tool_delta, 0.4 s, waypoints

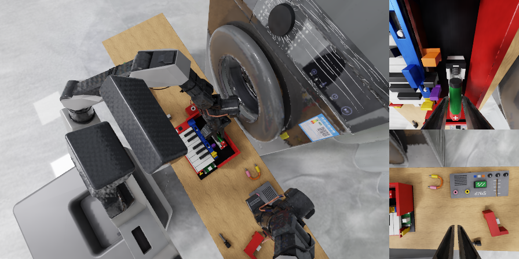R 199 677 -118, 0 100 0, 52 0 -85, 0. L 104 765 145, 29 85 -43, 83 0 56, 16. Camera 1167, 0 97 23, 100 0 0

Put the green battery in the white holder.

R500500500500500500501 L505500508500500500485
